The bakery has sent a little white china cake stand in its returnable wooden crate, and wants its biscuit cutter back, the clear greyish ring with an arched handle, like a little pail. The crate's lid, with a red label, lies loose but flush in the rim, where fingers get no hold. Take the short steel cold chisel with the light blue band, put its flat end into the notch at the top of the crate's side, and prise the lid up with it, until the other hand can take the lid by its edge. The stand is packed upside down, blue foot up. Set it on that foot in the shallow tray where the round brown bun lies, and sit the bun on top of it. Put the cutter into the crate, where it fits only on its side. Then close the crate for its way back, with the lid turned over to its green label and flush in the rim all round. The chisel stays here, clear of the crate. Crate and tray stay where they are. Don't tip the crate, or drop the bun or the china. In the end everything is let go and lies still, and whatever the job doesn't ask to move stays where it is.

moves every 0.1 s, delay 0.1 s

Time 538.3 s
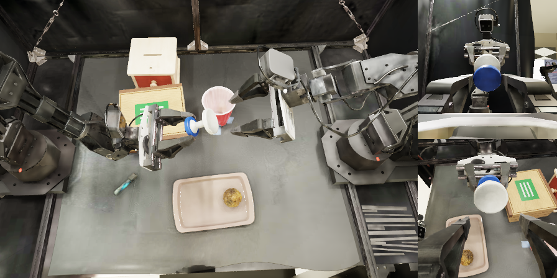C564 R506627318414551499499500600061 L489636316587450500500501600044

R481504500
R484503500
R486503502
R488502503
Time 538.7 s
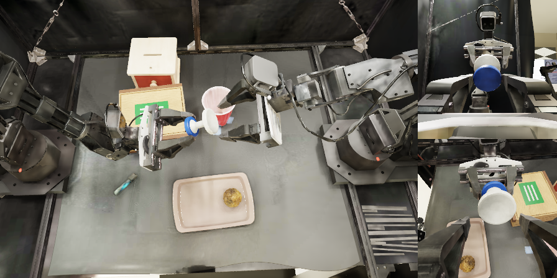C564 R500630316414551498498500600061 L489636316587450500500501600044

R491502504
R493501504
R493502505
R491503504
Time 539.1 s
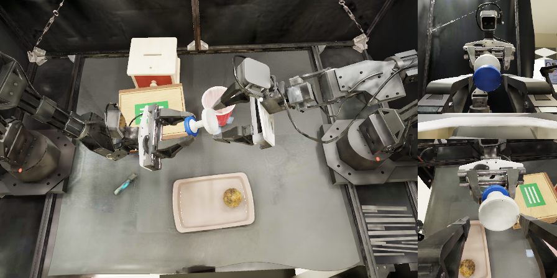C564 R497630316414551498498501600061 L488636316586450501500501600044

R490505503
R491506503 L501502499
R493508503
R496508502
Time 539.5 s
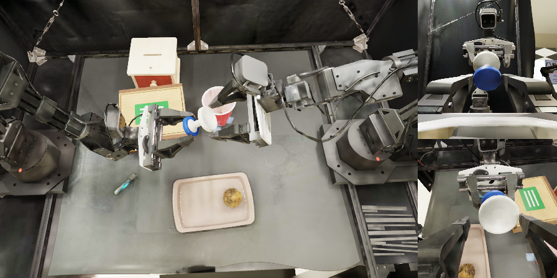C564 R496629316413549498498501600061 L488636316587450501500501600044

R497508502
R497508502
R497508502
R498508502
R498508501
R498508501
R498508502
R498508502 L500498499
R498508501 L500498499
R498508501 L500498499
R498508502500500499477 L500498499
R498508501500500499477 L500498499
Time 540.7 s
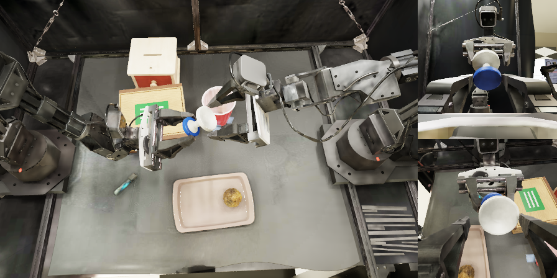C564 R495629317413549499499500600057 L489637316587450500500501600044

R499508500500500498486 L500498500
R500508501 L500497499
R501506501 L500497498
R500505501 L500497498
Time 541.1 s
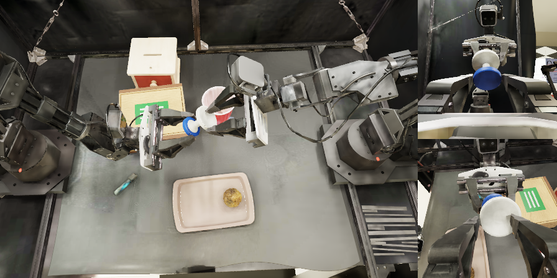C564 R494630317413549498498501600038 L489637316587451501499501600044

R500505502 L500497498
R501504502 L500497499
R501504502 L500497499
R500505502 L500497500
R500505502 L500497499
R501504502 L500497499
R501504502 L500497500
R500505502 L500497500
R500505502 L500497499
R501504502 L500497499
R501504502 L500497500
R500505502 L500498500
R500505502 L500498500
R501504502 L500498500
R501504502 L500498499
R500505502 L500498500
R500505502 L500498500
R501504502 L500498499
R506499502 L500498499
R512495502 L500498499
R512494503501499496506
R510493505501497493506
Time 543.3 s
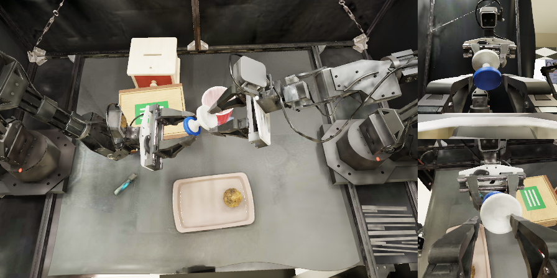C564 R496630316414551498498500600039 L489636316587450501500501600044

R506492507500496491513 L498503501
R504490509499497490510 L499504501
R502490507498496489514 L500505501
R502490506499495488510 L500506500
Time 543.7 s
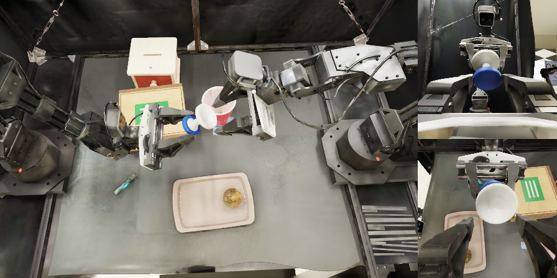C564 R498629318422562494492499600054 L489635316586449500500501600044

R501490504499497493505 L500506500
R501492503 L500506501
R501492501 L500506500
R501492502 L500504500
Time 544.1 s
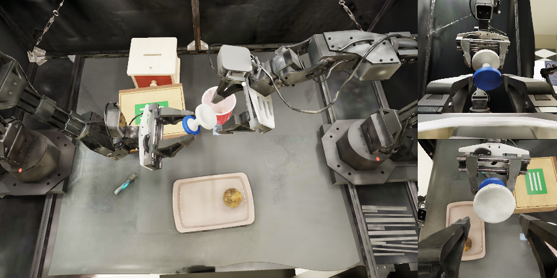C564 R498629318428569491488501599061 L489635316586449500500501600044

R501493502 L500504500
R501493502 L500503500
R501494502 L500503500
R501495501 L500502500
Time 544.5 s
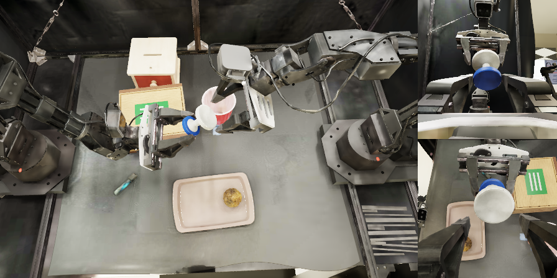C564 R498628318428569491488501599061 L489636316586450500500501600044

R501495501
R501497500
R500498500
hold
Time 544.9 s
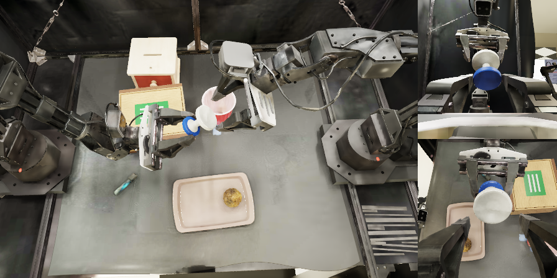C564 R498627319427568491488501599061 L489636316587450500500501600044

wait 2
R495502500
R491503499
R489505498
R492506498
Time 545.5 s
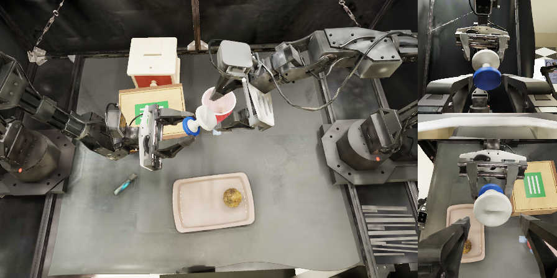C564 R497627319427568491488501599061 L489636316587450500500501600044

R493506498
R493508498
R492509497
R492509497
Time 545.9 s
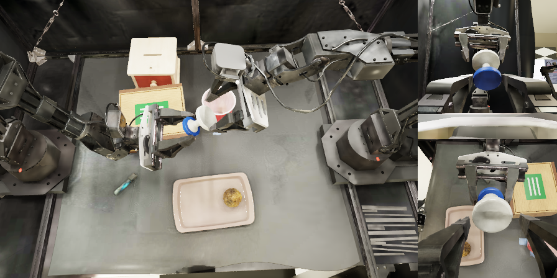C564 R495628319427568491488500599061 L489636316587450500500501600044

R493508497
R496506498
R497505498
R498504498
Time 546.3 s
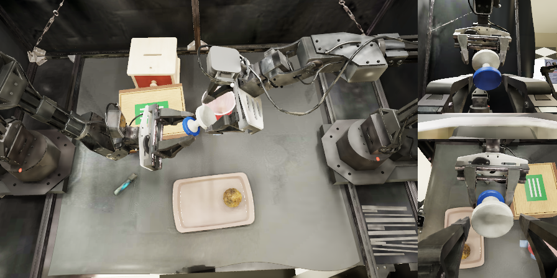C564 R493629319427568491488500599061 L489636316587450500500501600044

R498504497
R499503497
R499503497
R499503498
R499502499
R500502498
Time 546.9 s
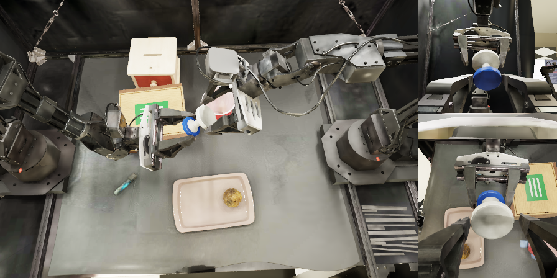C564 R493630319427568491488500599061 L489636316587450500500501600044

hold
hold
hold
hold
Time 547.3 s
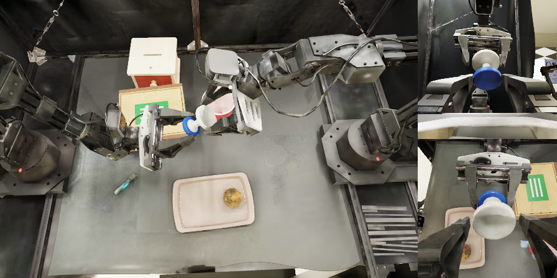C564 R493630318427568491488500599061 L489636316587450500500501600044

hold
R501501500500500500477
R500500500500500500477
R500501500500500500487
R501501500500500500487
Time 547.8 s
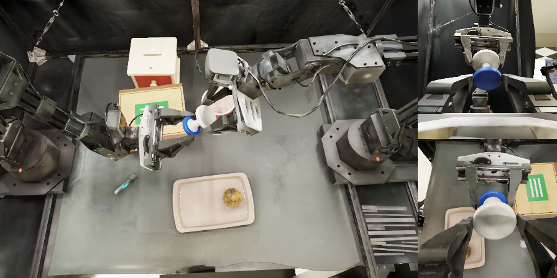C564 R493630318427568491488500599052 L489636316587450501500501600044

R500501500500500500487
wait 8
L500500500500500499520
L500499500500500499520
L500499500500500500514
hold
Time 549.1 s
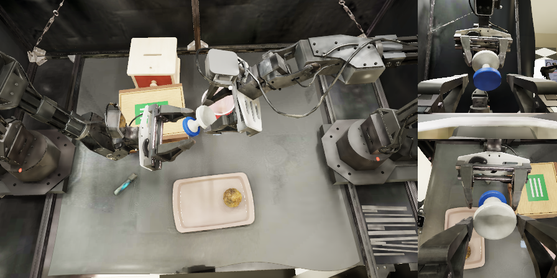C564 R493630318427568491488500599052 L489636316587450501500501600061

hold
hold
hold
R506496499500500499490 L491504500
R513493499 L483509501
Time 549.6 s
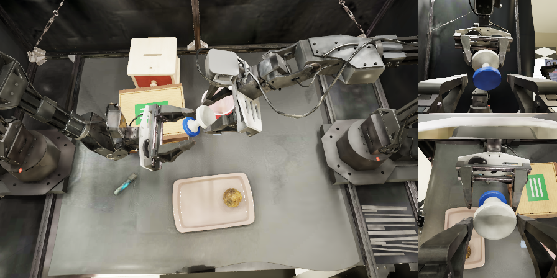C564 R493631318427568491488500599052 L488637316587450501500501600062

R517503490498499492490 L476510502500500501500
R519515480498498486490 L473510502500500503500
R513515481498498488490 L480505501500500503500
R503519480499497489490 L478498503499501505500
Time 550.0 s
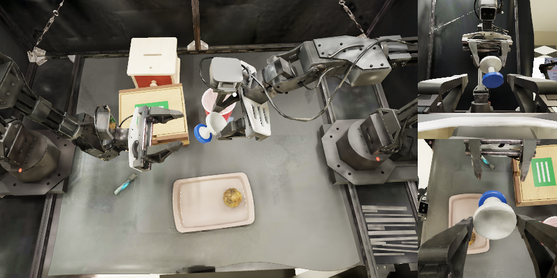C564 R499634315436576489488503599052 L481639317587451500500500600062

R496523481500498488490 L474495506499500509500
R495524482500498488490 L475494507500500509500
R493525481500497488490 L475496507500500510500
R491527481501498487490 L474497509500500511500
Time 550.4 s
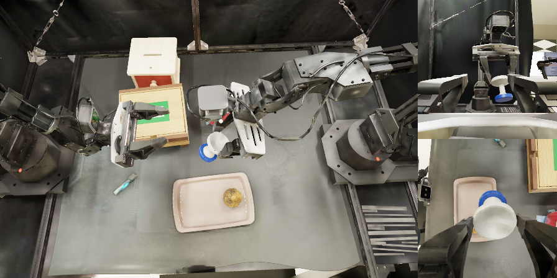C564 R499644308449585488485505599052 L474637317591459500501501600062

R490528482501499487490 L474497510500499511500
R489528482501498488490 L483501508500499508500
R488529483502499488490 L492505504500500505500
R488530484502499488490 L498507503500499503500
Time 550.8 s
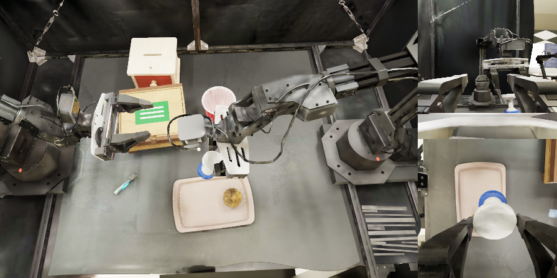C564 R496656303464593489485506599052 L466634319594467500501501600062

R488530485502499489490 L500507503
R488530486502500489490 L500507502
R488529487502500490490 L500506502
R489530489503500490490 L500506501
